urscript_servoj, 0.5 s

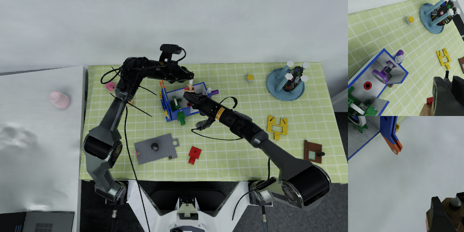R joints 29 84 -46 -50 -32 -89, 334 -14 262, 61 77 -19, -40 50 76, 22. L joints -25 108 -115 -36 67 3, 393 -16 311, 23 -71 -66, -50 -67 55, 12. Camera -4 -1 999, 33 5 -94, 0 -100 -6
servoj([0.5137, 1.4676, -0.8029, -0.8643, -0.5521, -1.5534]) # right
rq_move(200) # right
servoj([-0.4287, 1.8804, -2.0019, -0.6289, 1.1665, 0.0583]) # left
rq_move(223) # left

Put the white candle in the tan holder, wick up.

servoj([0.5141, 1.4705, -0.8030, -0.8573, -0.5546, -1.5582]) # right
rq_move(229) # right
servoj([-0.4324, 1.8611, -1.9561, -0.6313, 1.1591, 0.0741]) # left
rq_move(255) # left
